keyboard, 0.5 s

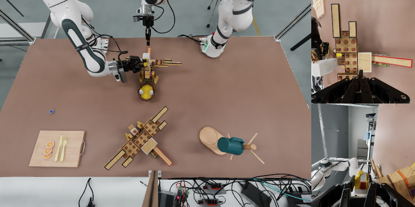R -80 689 533, 98 4 19, -2 99 -11, 39. L -66 724 732, -5 83 -56, 5 56 83, 0. Camera 939, -2 94 34, 100 2 0

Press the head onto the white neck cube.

R> x39
